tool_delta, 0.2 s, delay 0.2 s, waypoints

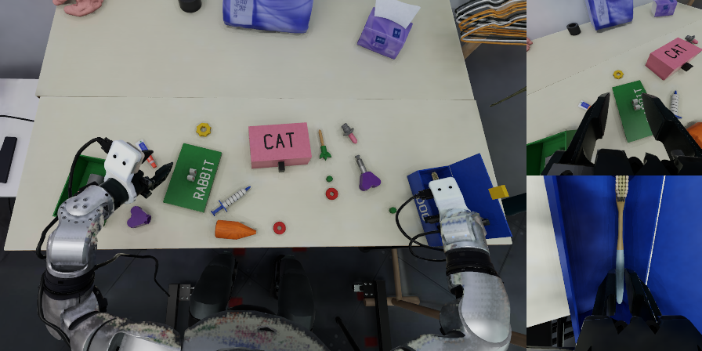R 464 664 95, 46 85 24, 85 -51 17, 12. L -193 553 187, 43 55 71, 85 0 -52, 45. Camera 691, 3 96 27, 100 -3 0

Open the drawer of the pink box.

R504515474500500500503 L500500501500500500501
